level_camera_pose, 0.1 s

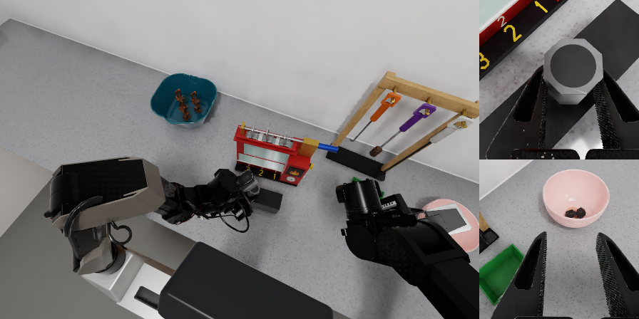R 374 468 77, 90 37 23, 24 1 -97, 39. L 37 638 194, 69 62 37, 47 1 -88, 32. Camera 727, 0 91 42, 100 0 0
R594617269590537523524501403039 L509660298569562537547501412032

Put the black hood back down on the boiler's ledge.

R594617269590537523524501403040 L511643301571559539547500412000
